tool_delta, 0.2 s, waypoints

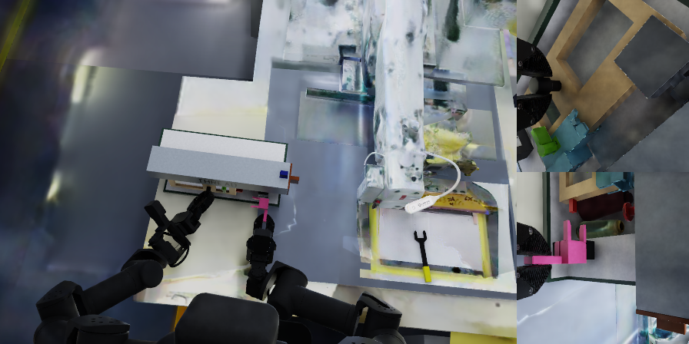R 37 1341 369, 12 50 86, 99 0 -14, 10. L -152 1360 454, 46 36 81, 70 -71 -8, 20. Camera 1441, 1 93 37, 100 -1 0

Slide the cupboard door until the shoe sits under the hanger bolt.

R498503501500500499490 L496508502499500499480
